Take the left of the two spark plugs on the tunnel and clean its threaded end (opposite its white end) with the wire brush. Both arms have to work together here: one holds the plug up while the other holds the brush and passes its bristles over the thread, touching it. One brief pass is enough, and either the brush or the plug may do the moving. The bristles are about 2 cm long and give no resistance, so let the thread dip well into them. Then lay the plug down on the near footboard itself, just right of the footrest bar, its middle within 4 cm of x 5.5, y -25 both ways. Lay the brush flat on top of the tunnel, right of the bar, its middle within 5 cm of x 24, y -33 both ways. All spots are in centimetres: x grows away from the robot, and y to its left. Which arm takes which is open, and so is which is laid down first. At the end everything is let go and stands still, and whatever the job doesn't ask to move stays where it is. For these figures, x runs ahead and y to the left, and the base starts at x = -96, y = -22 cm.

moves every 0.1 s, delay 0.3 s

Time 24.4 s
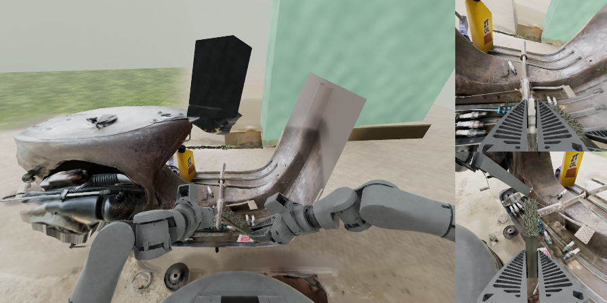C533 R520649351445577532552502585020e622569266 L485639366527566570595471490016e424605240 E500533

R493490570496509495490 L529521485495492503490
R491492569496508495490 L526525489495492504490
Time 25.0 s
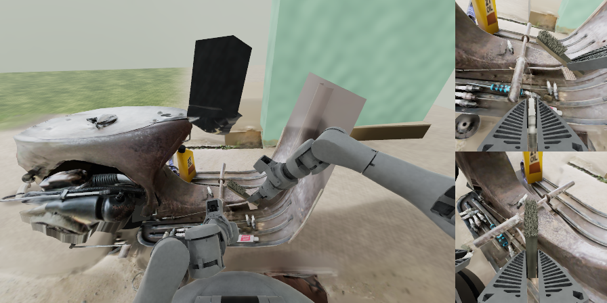C533 R522644388461586534567501574020e598572295 L498651358510574566598480507016e443609238 E500533

R494520522499503498490 L505532514497495503490e524497512
R496524514 L500526521499497502490e519497514
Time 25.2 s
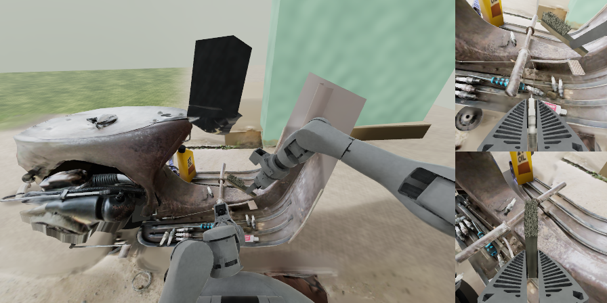C533 R522645398466588534571500571020e590569303 L501659357504578563598484514016e451609238 E500533

R495526508e488502502 L502523523
R498524503e493503500 L497517523
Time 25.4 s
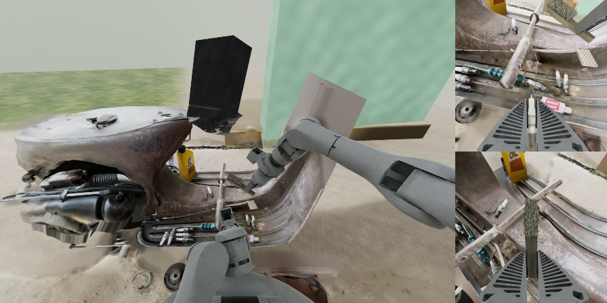C533 R521649404468589533573500569020e583568306 L501667358499580560597487519016e455609240 E500533

R497516503 L495513521
R497512500 L495509515
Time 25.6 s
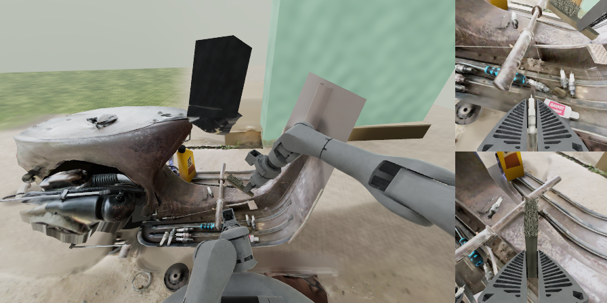C533 R521655406470589534573499568020e580569307 L502673362498580559597487521016e458608242 E500533

R499510499 L496506510
R499506499 L498504507e503499504
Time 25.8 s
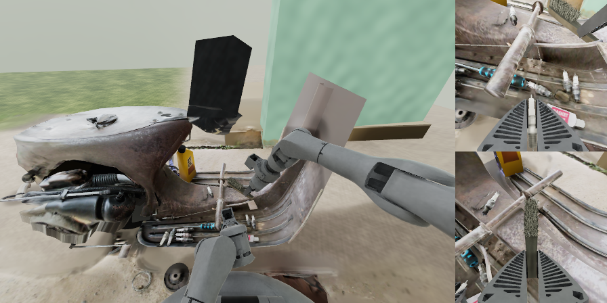C533 R521659407469589534573499568020e579570307 L501677366498581559597487521016e458608246 E500533

R500505499 L498503506e504499503
R500504499 L501500503
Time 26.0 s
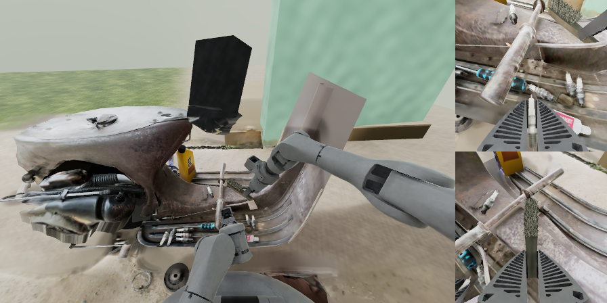C533 R520661407469589534573500568020e578570307 L501679368498580559597487521016e457608247 E500533

R500503499 L501499502
R500502498 L501499502
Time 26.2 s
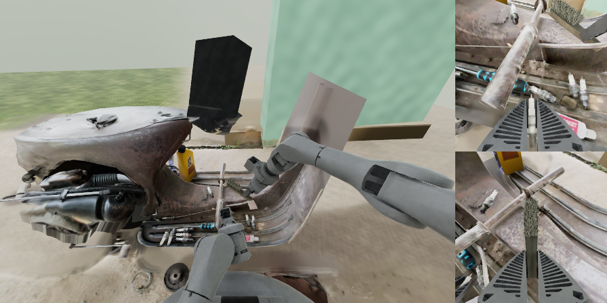C533 R520662407469589534573500568020e578571307 L500680369497580560597487521016e457608248 E500533

R500502498 L501499502
R501502498 L501498502
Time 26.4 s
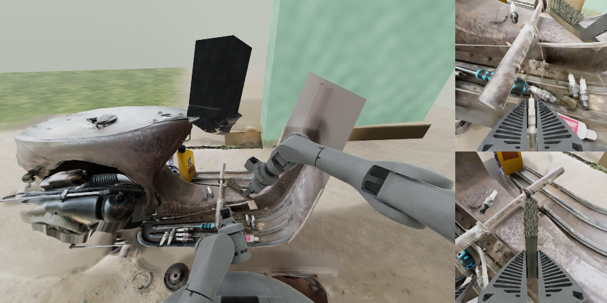C533 R520662407469589534573500568020e578571307 L500680369498580560597487521016e458608248 E500533

R501502499 L501499502
R501502499 L500499501
R501501499
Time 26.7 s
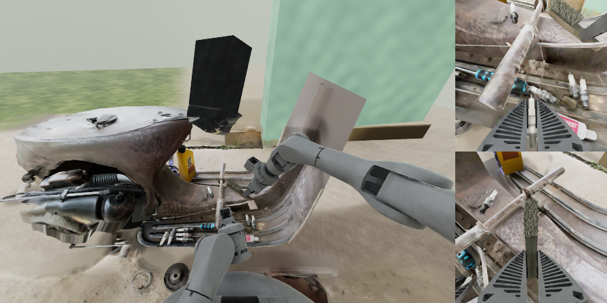C533 R520662407469589534573500568020e578571307 L500680369498580560597487521016e458608248 E500533

hold
hold
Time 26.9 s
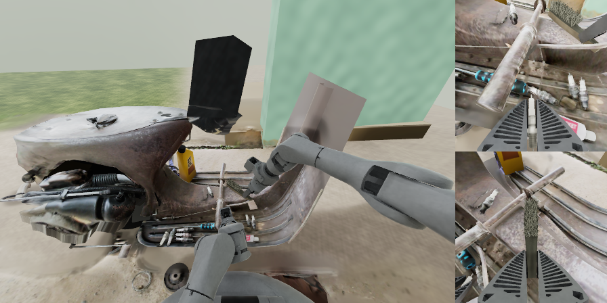C533 R520662407469589534573500568020e578571307 L500680370498580560597487521016e458608248 E500533

hold
R501501499499500500516 L500500500499500500514
R501501499499500500516 L500500500499500500514
R501500499500500500514 L500499500500500500513
R502499500 L500500499
R503494500 L501495496
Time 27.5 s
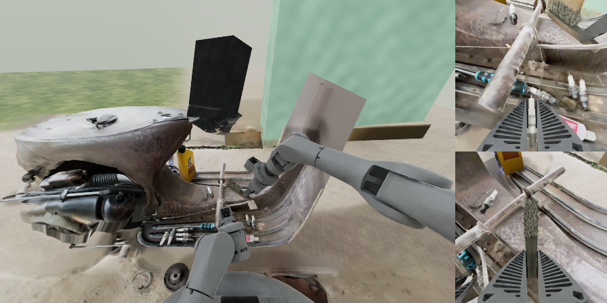C533 R520662407468589534573500568025e577571307 L500679370498580560597487521021e458608248 E500533

R503488500 L503491493
R502482499 L506488487
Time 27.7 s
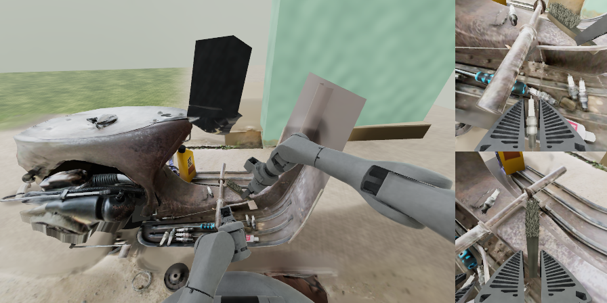C533 R519662407468589534573500568033e577571307 L500679370498580560597487521027e458608249 E500533

R501477499 L507485483
R498472499 L508483476
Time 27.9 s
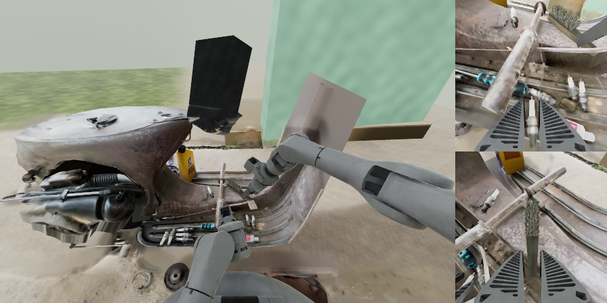C533 R520662407469589534573500569033e578570307 L500678370497580560597488521027e458608248 E500533

R497470498 L509481470
R497474499 L507485472
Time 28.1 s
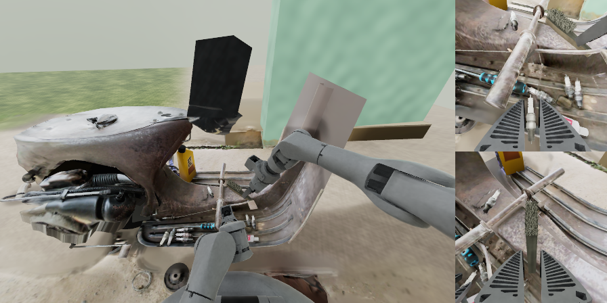C533 R521659406469589533573500568033e579569307 L501675367497580560597488521027e459608246 E500533

R498480499 L505490478e515496478
R498487500 L503496488e512497486
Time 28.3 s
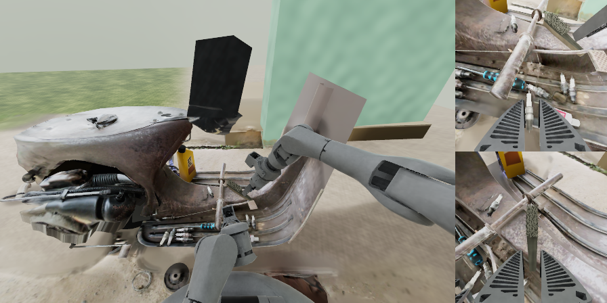C533 R521654405469589533573500568033e581568307 L502670363497580560597488521027e461608242 E500533

R498493501 L505500493
R498495501 L501500498
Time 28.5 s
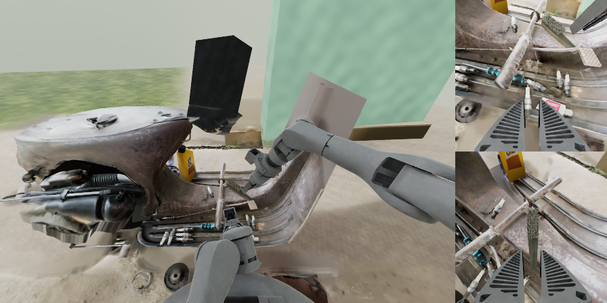C533 R521650405469589533573500568033e582567308 L503667358497580560597488521027e462607238 E500533

R497495502
R497495502
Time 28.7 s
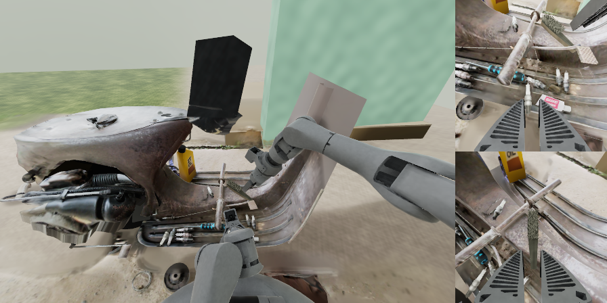C533 R521648404470589533573499568033e582567308 L504666356497580560597487521027e464607235 E500533

R497495501
R498497501
hold
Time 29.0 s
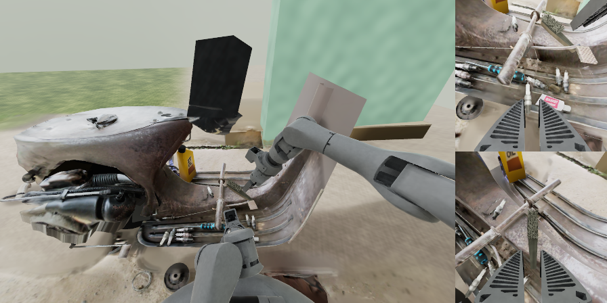C533 R521648405470589533573499568033e582567308 L504666356498580560597487521027e465607235 E500533

hold
hold
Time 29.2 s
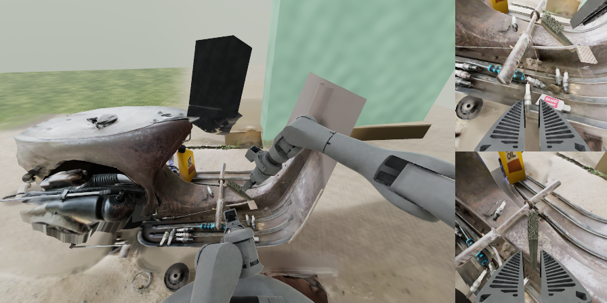C533 R520647405469589534573500568033e582566308 L504666356498580560597487521027e465607235 E500533

hold
hold
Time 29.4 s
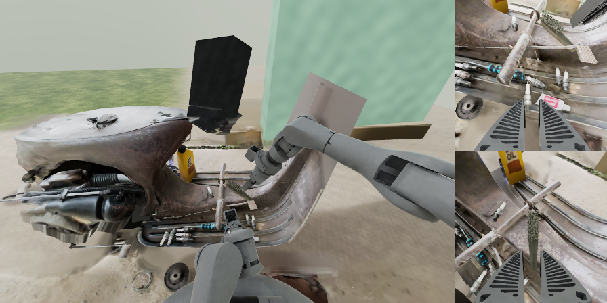C533 R520647405469589534573500568033e582566308 L504666356498580560597487521027e465607235 E500533

hold
hold
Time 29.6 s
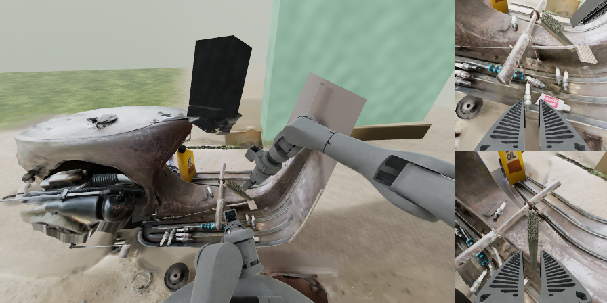C533 R520647405469589534573500568033e582566308 L504666356498580560597487521027e465607235 E500533

hold
hold
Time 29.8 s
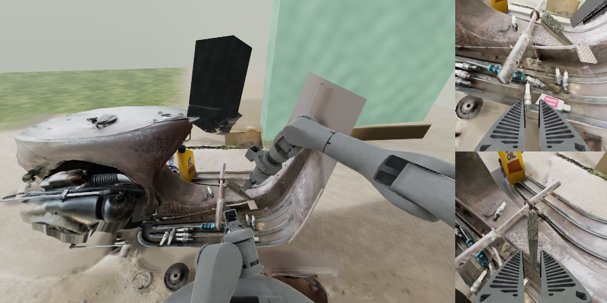C533 R520647405469589534573500568033e582566308 L504666356498580560597487521027e465607235 E500533

hold
hold
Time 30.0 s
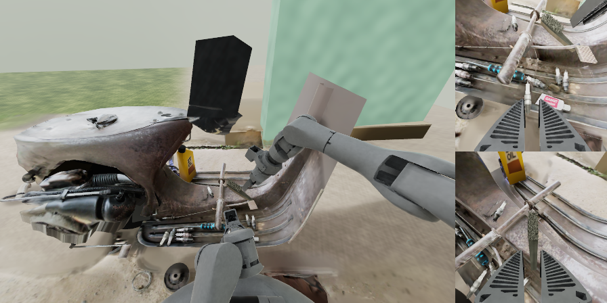C533 R520647405469589534573500568033e582566308 L504666356498580560597487521027e465607235 E500533

hold
hold
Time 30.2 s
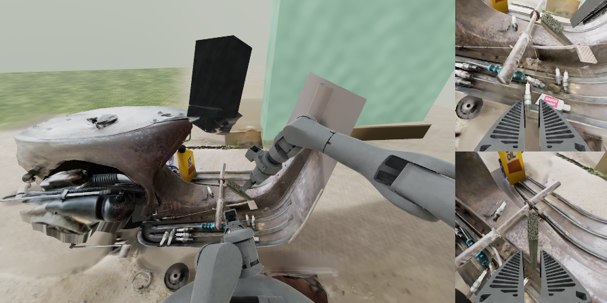C533 R520647405469589534573500568033e582566308 L504666356498580560597487521027e465607235 E500533

hold
hold
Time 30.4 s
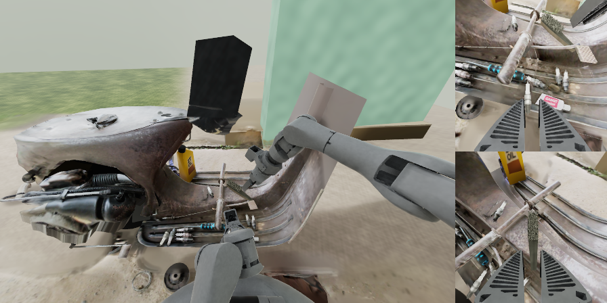C533 R520647405469589534573500568033e582566308 L504666356498580560597487521027e465607235 E500533

done
